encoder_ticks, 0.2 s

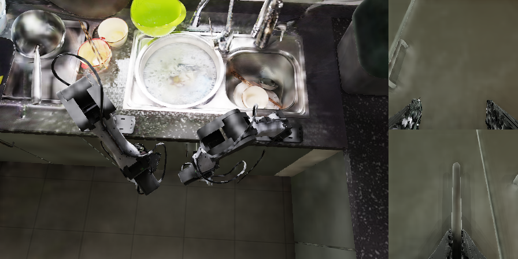R joints 119 136 53 -23 26 -59, -50 -63 -154, 51 0 -86, -2 100 -1, 8. L joints -139 103 41 -44 -20 55, -97 150 -43, 43 -8 -90, 29 95 5, 56. Camera -349 -32 981, 33 2 -94, 6 -100 0
3407,3591,2655,1784,2342,1382,8,461,3220,2510,1543,1816,2669,56

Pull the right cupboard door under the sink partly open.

3560,3620,2723,1723,2328,1431,0,491,3265,2528,1603,1787,2697,57
